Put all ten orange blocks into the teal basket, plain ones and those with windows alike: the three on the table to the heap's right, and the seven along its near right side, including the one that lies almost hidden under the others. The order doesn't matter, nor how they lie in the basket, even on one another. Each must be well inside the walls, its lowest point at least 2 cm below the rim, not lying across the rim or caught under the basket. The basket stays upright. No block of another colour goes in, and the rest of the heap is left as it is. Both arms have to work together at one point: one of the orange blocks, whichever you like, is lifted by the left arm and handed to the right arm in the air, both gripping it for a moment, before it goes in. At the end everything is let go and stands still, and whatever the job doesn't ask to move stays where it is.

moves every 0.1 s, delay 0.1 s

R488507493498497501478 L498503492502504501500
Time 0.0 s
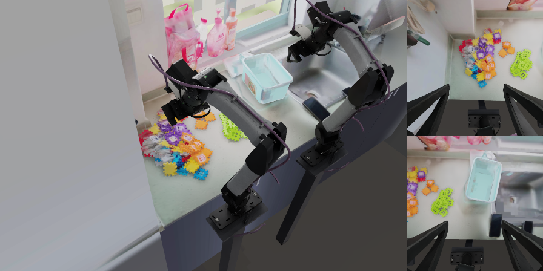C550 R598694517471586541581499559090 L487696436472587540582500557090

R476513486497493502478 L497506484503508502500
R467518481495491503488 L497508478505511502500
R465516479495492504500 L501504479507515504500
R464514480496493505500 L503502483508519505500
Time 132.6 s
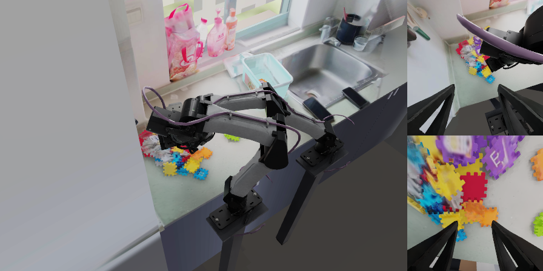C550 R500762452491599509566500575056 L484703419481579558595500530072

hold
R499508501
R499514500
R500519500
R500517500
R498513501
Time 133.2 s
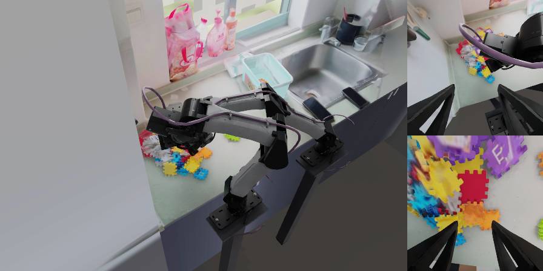C550 R500766452491599509566499575056 L484703419481579558595500530072

R498511501
R498510500
R499510500
R501512500
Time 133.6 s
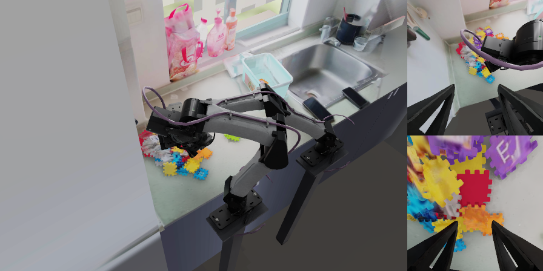C550 R499769452490599509566500575056 L484703419481579558595500530072

R502511500
R502509500
R501506500
R501504501
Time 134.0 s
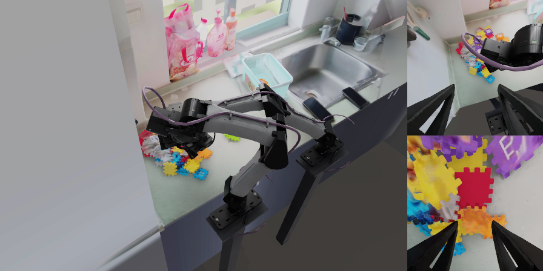C550 R499770452490599508566500575056 L484703419481579558595500530072

R502504501
R502504501
R502504500
R502503500
R501503501
R501503501
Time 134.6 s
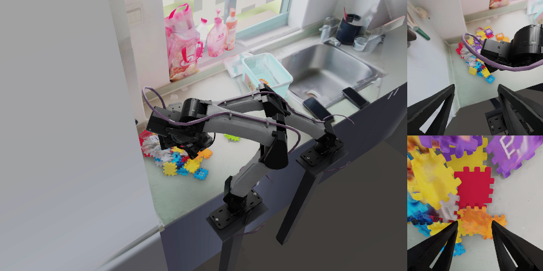C550 R500771452490599508566500575056 L484703419481579558595500530072

R501502501
R501502500
hold
hold
hold
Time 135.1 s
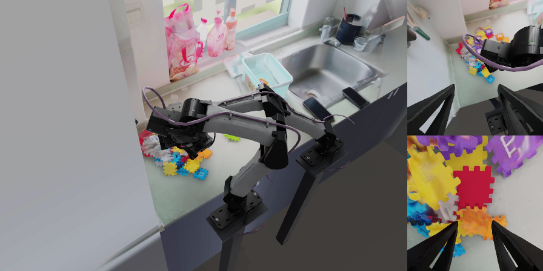C550 R500771452491599508566500575056 L484703419481579558595500530072

R500502501
R500503501
R500503501
R500503501
R500502501
R500502501
R500502500
R500502500
R500502501
R500502501
R500502501
R500502500
R500502501
R500502501
R500502501
R500502500501500499460
R500502500501500499460
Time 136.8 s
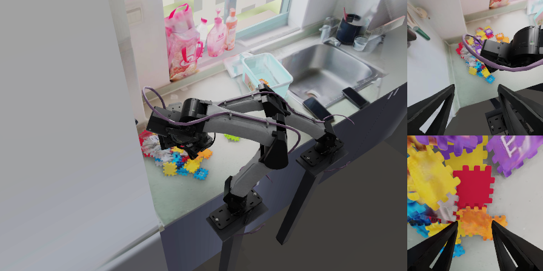C550 R500772452491599508566500575052 L484703419481579558595500530072

R500501500500500500460
R500502501500500500460
R500502501500500500460
R501492500
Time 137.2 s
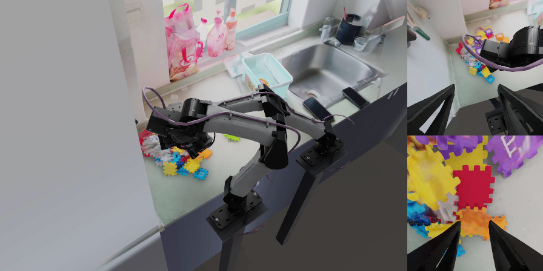C550 R500772452491599508566500575047 L484703419481579558595500530072

R501482500
R500482500
R500484500
R502491499
R502493498
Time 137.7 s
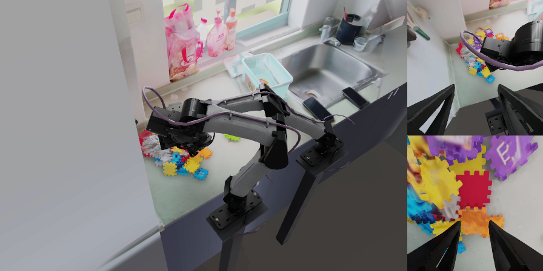C550 R499769453490599510566499575047 L484703419481579558595500530072

R502493498
R502493498
R502493498
R501494497
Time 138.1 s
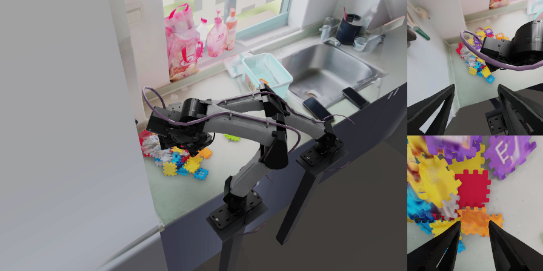C550 R499769453491599510566499575047 L484703419481579558595500530072

R500494498
R499494498
R498494498
R498494498
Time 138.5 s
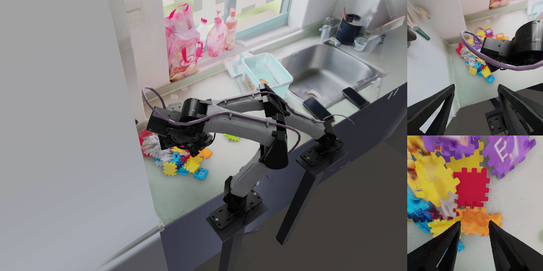C550 R500769453492599510566498575047 L484703419481579558595500530072

R498494498
R498495499
R498495499
R498495500
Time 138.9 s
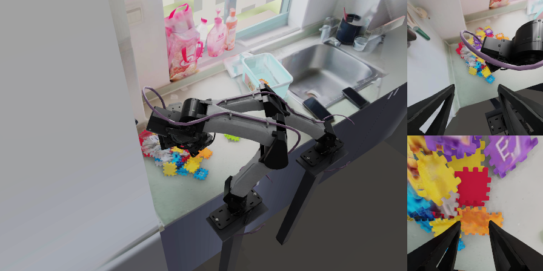C550 R500769452492599509566499575047 L484703419481579558595500530072

R499496500
R499496500
R499497500
hold
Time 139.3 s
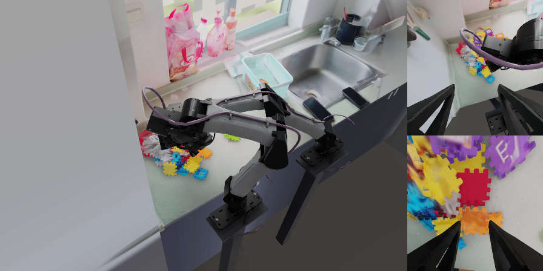C550 R499767452491599508566500575047 L484703419481579558595500530072

hold
hold
R501479501500499500490
R502457502500497500490
R508442511500497501490
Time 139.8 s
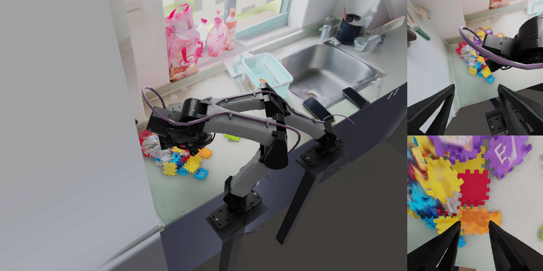C550 R499764452490599508566500575047 L484703419481579558595500530072

R519441520
R533461531500500496490
R534477538500502495490
R534491538500502496490
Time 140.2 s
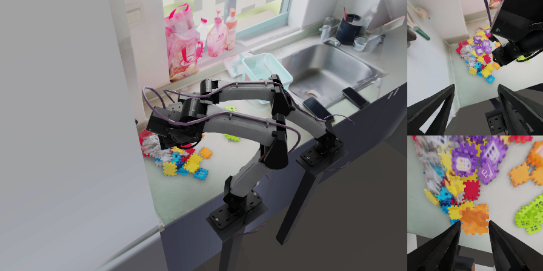C550 R502745458486599508564503576047 L484703419481579558595500530072

R529499537500502497490
R526502535500502499490
R521501535
R520499537500502502490
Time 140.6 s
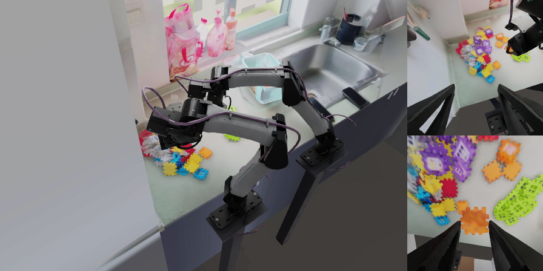C550 R514742470491599509567500574047 L484703419481579558595500530072

R520499537500502503490
R521499537500503502490
R522500536500503502490
R522500536501503502490
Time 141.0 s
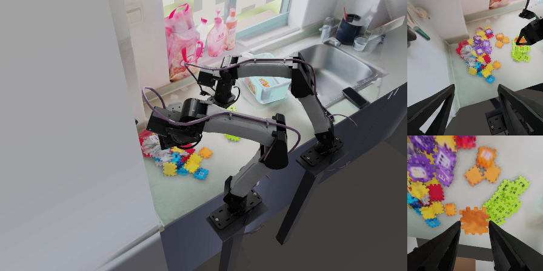C550 R522739482489599509571501571047 L484703419481579558595500530072

R523501536501502502490
R523501537501503502490
R523501537500503502490
R523501536500503501490
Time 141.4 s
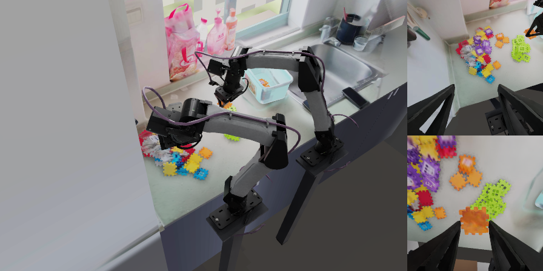C550 R530737494488599511574502567047 L484703419481579558595500530072

R523501536500503501490
R524501535501503501490
R524502535500503501490
R525502535500503500490
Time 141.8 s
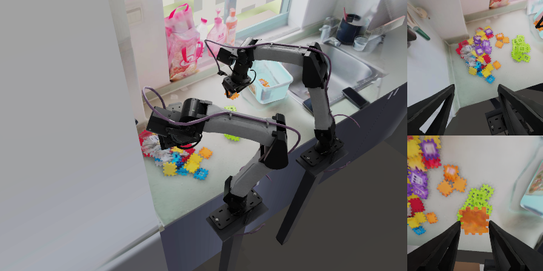C550 R538735506487598512578503563047 L484703419481579558595500530072

R524501536501503500490
R524501535501503500490
R525500535501503501490
R525498536501503501490
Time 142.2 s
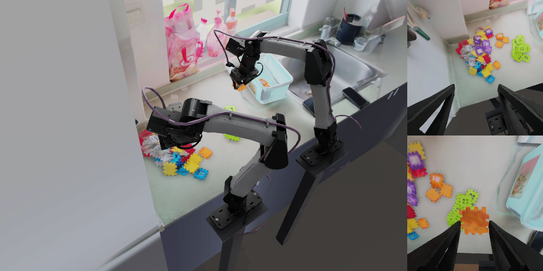C550 R546733518487598514581502559047 L484703419481579558595500530072

R524498536501504501490
R523497537501503501490
R522497537501503501490
R523499536500503501490
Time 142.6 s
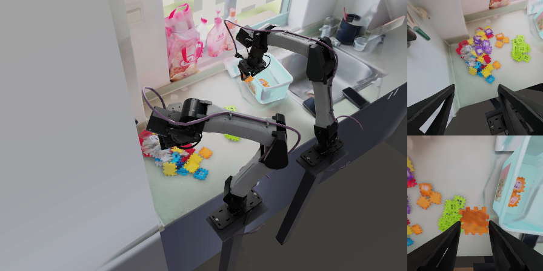C550 R555731530487598518584502554047 L484703419481579558595500530072

R524505536499504499490
R524510536498504499490
R523514536497503498490
R524516536497503498490
